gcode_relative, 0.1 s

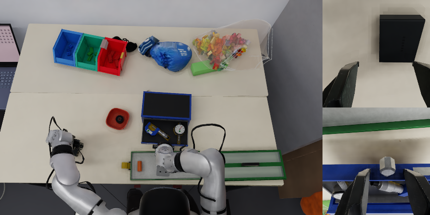R 278 -1 78, 44 -1 -90, 3 100 1, 34. L 276 355 55, 10 -6 -99, 21 98 -3, 55. Camera 63 20 1018, 37 0 -93, 3 -100 2

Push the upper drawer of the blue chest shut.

T1 G91 G1 X16.0 Y-0.6 Z0.2 A0.0 B-0.1 C-0.1 S34.5
T2 G91 G1 X0.1 Y-1.4 Z-0.4 A0.0 B0.1 C-0.2 S55.7
